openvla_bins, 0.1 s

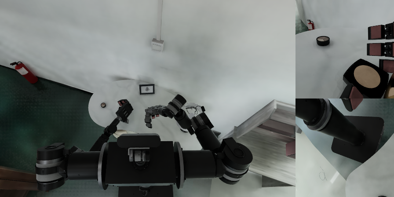R 36 196 1241, -77 48 42, 55 17 82, 117, tips -36 85 167, 68 209 225, 64 237 201, 66 254 167. L -255 119 1657, 26 25 93, 12 95 -29, 57, tips -27 -97 156, -5 -168 177, -31 -177 144, -31 -193 115. Camera 1552, -1 -48 -88

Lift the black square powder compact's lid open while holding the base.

128 128 128 128 128 128 254 128 128 128 128 128 128 128 128 128 128 128 128 109 118 134 128 125 123 116 128 128 128 128 128 128 128 128 128 128 128 128
